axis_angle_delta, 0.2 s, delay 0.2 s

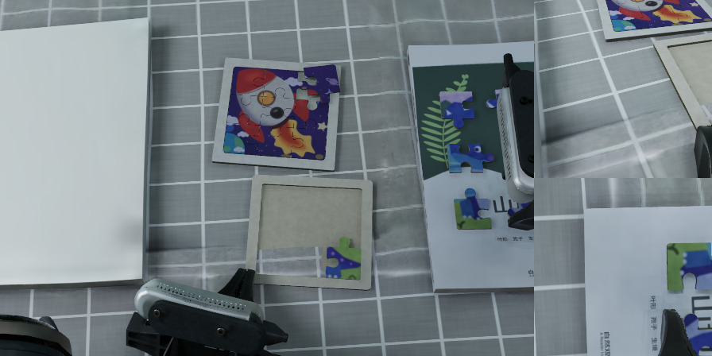R 278 -180 45, 2 38 -92, 100 0 2, 34. L 210 50 14, 88 -23 -42, -26 -97 -1, 0. Camera -25 19 711, 43 2 -90, 1 -100 -2

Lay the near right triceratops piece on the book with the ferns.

right position: 0.0 2.6 1.1; rotation: 0.01 0.04 -1.00 20.5; gripper: 3.5
left position: 0.0 0.0 0.0
